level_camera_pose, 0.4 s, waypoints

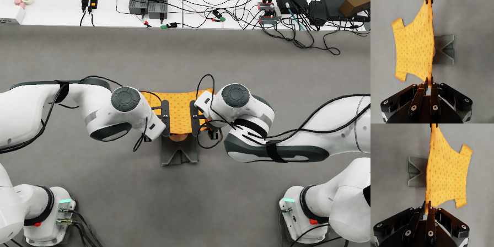R 118 841 336, -8 99 14, -11 -15 98, 11. L -114 840 325, 7 99 14, 7 14 -99, 12. Camera 1023, 3 92 39, 100 -3 0
R529710334492599514489485598011 L472710331507599514507514401012

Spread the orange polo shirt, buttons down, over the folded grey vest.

R528720323491599509493490599000 L473720319508599510507509401000
